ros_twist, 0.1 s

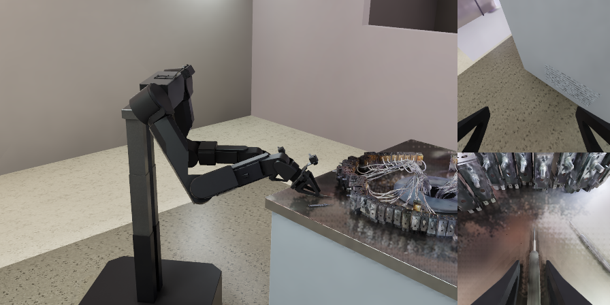R 736 -221 18, 80 -9 -59, -12 -99 0, 29. L 608 269 -121, 84 8 -54, 1 -99 -14, 99. Base. Camera 676 -1950 792, -14 93 -34, 99 15 0

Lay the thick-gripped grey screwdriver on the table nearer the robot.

right_twist: {linear: {x: 0.000, y: 0.000, z: 0.000}, angular: {x: 0.00, y: 0.00, z: 0.00}}
right_gripper: {position: 0.022}
left_twist: {linear: {x: 0.000, y: 0.000, z: 0.000}, angular: {x: 0.00, y: 0.00, z: 0.00}}
left_gripper: {position: 0.099}
cmd_vel: {linear: {x: 0.000, y: 0.000}, angular: {z: 0.00}}
